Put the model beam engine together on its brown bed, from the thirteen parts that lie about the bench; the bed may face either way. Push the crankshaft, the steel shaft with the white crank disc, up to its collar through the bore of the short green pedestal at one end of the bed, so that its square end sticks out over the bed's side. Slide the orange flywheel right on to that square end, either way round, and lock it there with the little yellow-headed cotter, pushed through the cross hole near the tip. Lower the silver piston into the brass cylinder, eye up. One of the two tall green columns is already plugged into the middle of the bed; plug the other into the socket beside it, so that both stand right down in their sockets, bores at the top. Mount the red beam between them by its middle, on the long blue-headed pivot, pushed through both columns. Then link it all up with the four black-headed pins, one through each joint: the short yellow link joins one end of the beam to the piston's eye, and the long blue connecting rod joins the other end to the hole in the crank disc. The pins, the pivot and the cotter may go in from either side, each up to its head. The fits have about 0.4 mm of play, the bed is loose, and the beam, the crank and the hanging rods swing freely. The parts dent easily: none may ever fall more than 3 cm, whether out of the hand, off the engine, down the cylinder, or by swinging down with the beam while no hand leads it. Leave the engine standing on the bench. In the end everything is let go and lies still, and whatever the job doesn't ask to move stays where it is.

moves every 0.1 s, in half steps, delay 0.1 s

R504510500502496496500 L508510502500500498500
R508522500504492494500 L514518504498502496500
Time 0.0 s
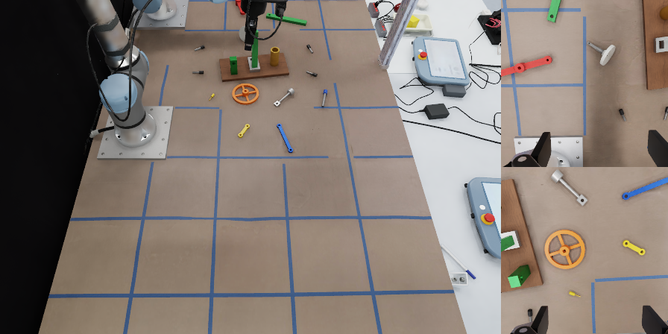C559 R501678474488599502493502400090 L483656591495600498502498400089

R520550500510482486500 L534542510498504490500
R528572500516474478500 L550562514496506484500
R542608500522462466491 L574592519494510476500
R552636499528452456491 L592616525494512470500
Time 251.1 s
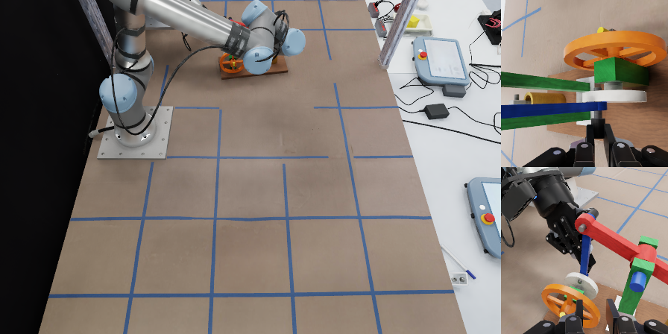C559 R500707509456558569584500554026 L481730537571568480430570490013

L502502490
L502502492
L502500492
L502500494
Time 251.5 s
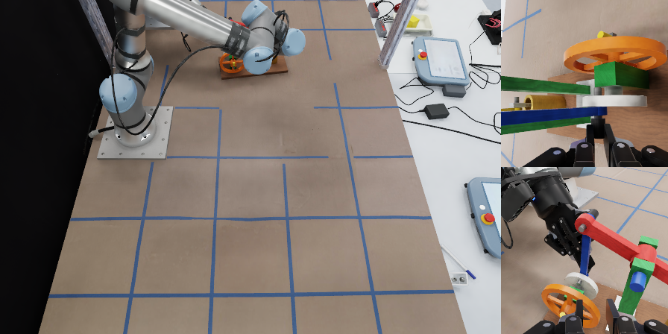C559 R500707509456558569584500554026 L482730536571568480430570490013

L502500496
hold
hold
hold
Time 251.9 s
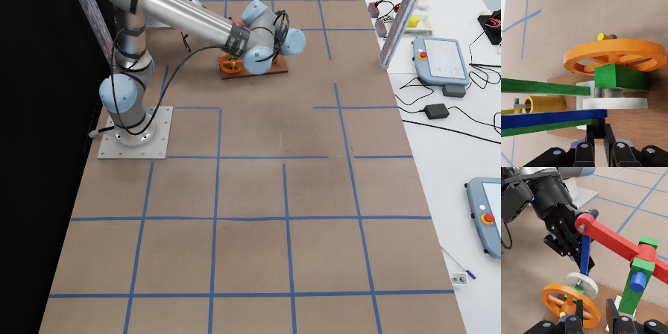C559 R500707509456558569584500554026 L482730535571568481430570490013

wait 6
L498500500502498500514
L498500500502498500514
L498500500502500500514
L498500500500500500514
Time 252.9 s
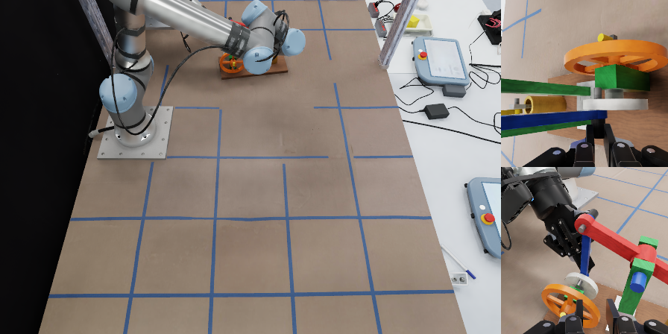C559 R500707509456558569584500554026 L482730535571568481430570490014

L500500500500500500513
hold
hold
hold
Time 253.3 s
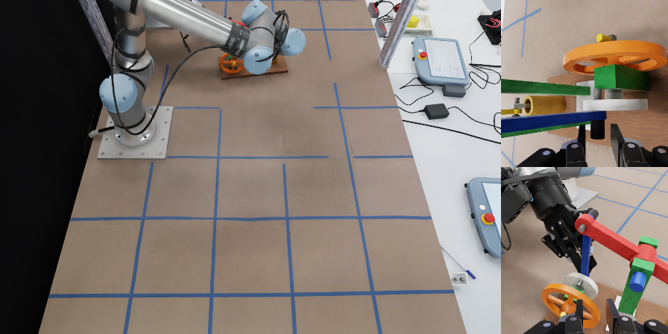C559 R500707509456558569584500554026 L482730535571568482430570490027

hold
L496496502
L490492504
L480480506
L472470510498502502500
L472446514494504506488
L472426518490506512488
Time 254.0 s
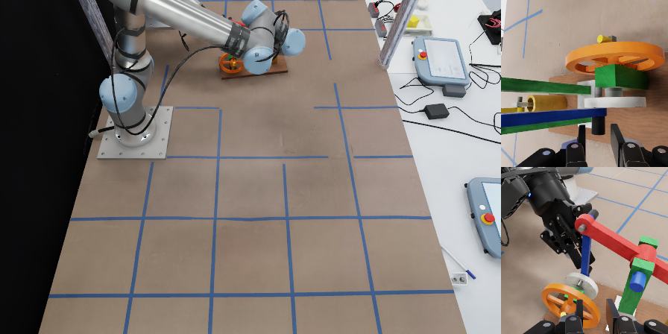C559 R500707509456558569584500554026 L480727536571568481430570490027

L486404520482512520478
L498386524476516526478
L514382524472518530479
L524382522468518532485
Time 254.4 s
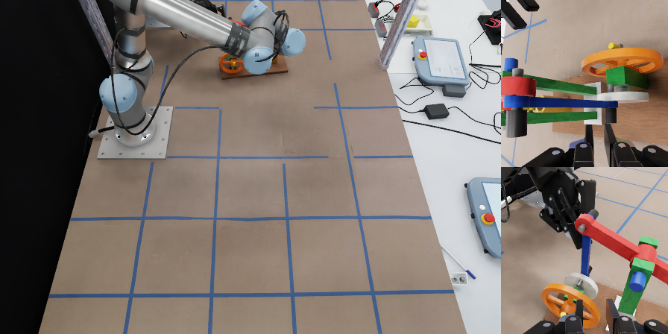C559 R500707509456558569584500554026 L478717538565572474424564489012

L526398518472516526491
L524416514476514522495
L516442510484510514500
L510464506490506510500
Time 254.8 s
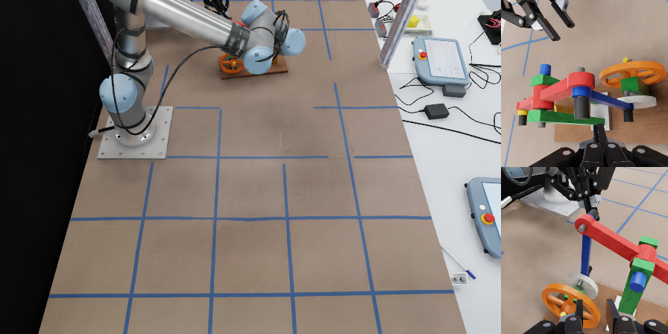C559 R500707509456558569584500554026 L481705540554575461416554487000

L506480504494502504500
L504490502
L502496502
hold
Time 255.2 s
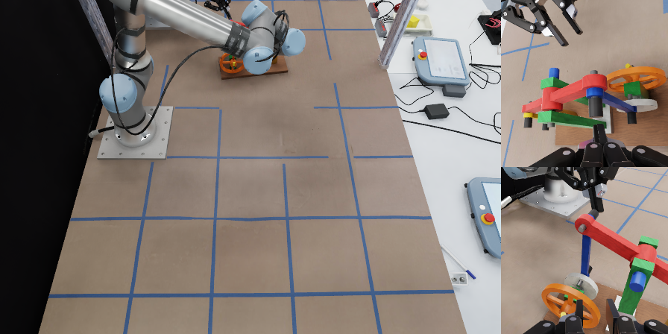C559 R500707509456558569584500554026 L482701541551575458415551487000

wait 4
L500502498
L500502496
L502500492
L502500488
L504496486
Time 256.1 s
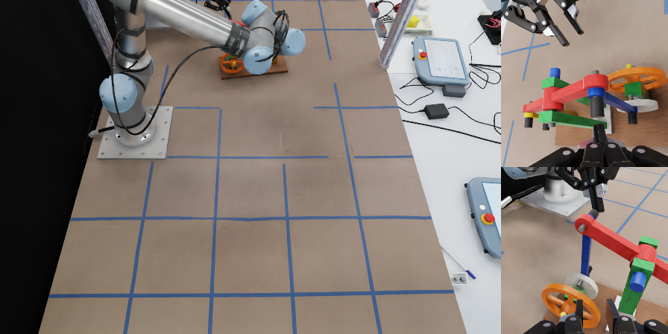C559 R500707509456558569584500554026 L482701540551575458415551487000

L504494486
L504498486
L504502488
L502500488
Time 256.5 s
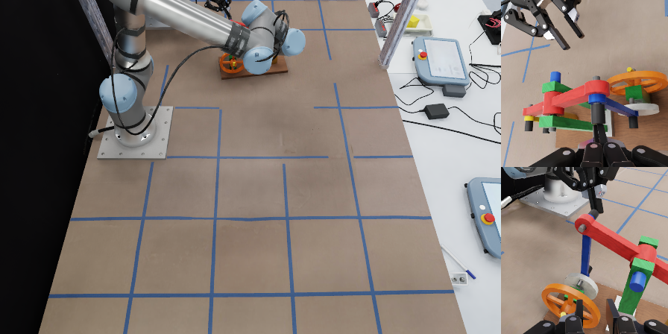C559 R500707509456558569584500554026 L482701539551575458415551487000

L502496490
L502498492
L502500492
L502500494
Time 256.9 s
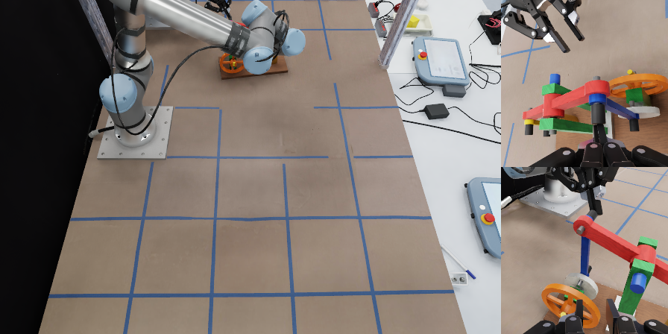C559 R500707509456558569584500554026 L483701538551575458415551487000

L500496496
L500498498
L500500500
L500500502
L498500504
L498500506
L498500508
L498502510
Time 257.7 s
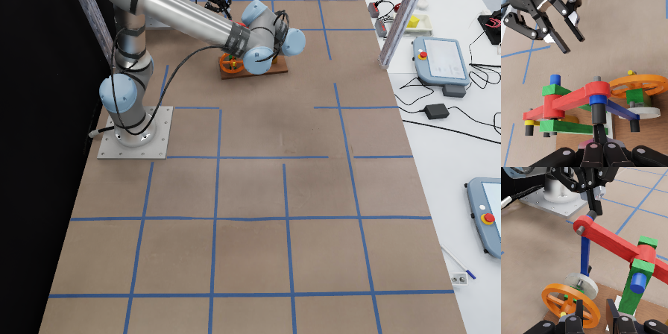C559 R500707509456558569584500554026 L483701538551575458415551487000

L498502510
L498502512
L496502512
L496500512
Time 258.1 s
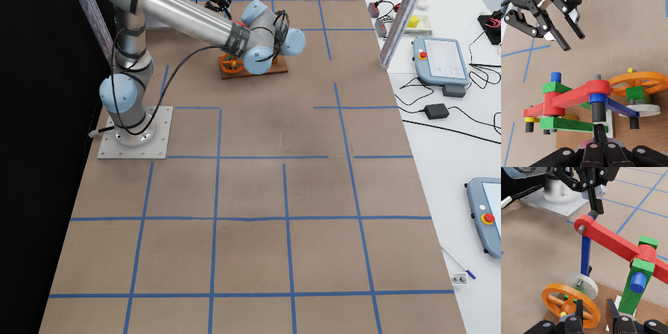C559 R500707509456558569584500554026 L483701539551575458415551487000

L496500510
L498500508
L498502504
hold
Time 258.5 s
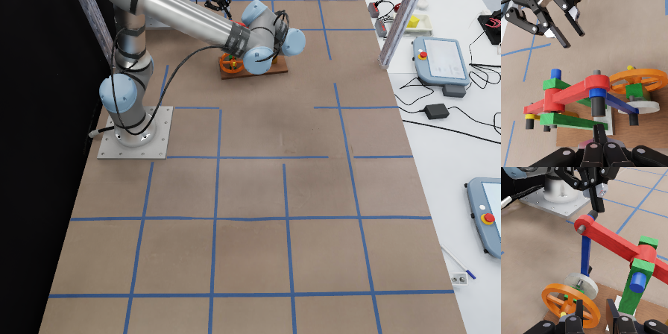C559 R500707509456558569584500554026 L482701540551575458415551487000

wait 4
L500500506
L502500512
L516510520
L530520526
L560540529500502502500
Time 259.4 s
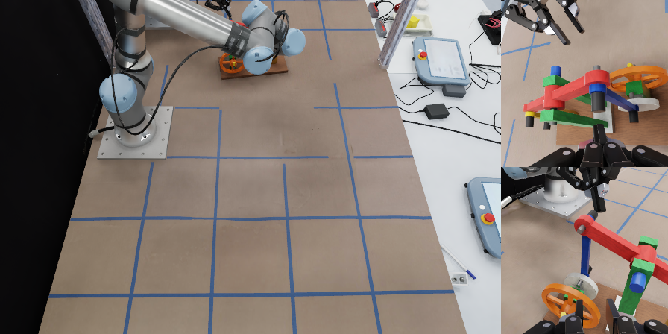C559 R500707509456558569584500554026 L483701542551575458415551487000

L584556531
L618578527
L646594523
L664602516
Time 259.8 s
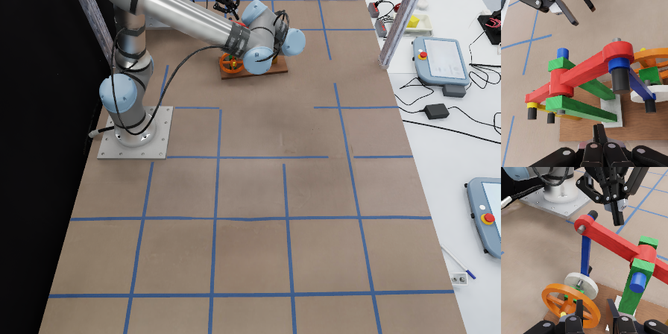C559 R500707509456558569584500554026 L492708545550575457414550488000

L672608514
L660602510
L644594511
L614574507
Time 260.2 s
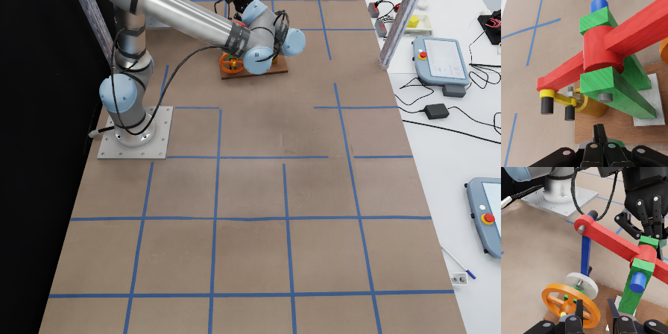C559 R500707509456558569584500554026 L512720547550575457414550488000

L588558505
L558538503
L536522502
L520512502
